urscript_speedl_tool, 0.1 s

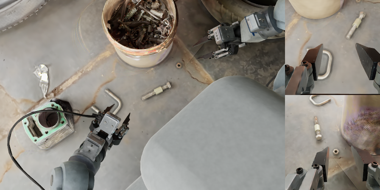R 158 1318 333, -73 66 -17, -27 -5 96, 36. L -62 1335 164, 35 67 65, 87 2 -49, 49. Camera 1445, 0 99 16, 100 0 0

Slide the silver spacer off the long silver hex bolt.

speedl(in_tool([-0.032, -0.065, 0.060, 0.47, -0.06, -0.34]), a=5) # right
rq_move(164) # right
speedl(in_tool([0.044, 0.047, 0.133, -0.48, 0.02, 0.48]), a=5) # left
rq_move(135) # left
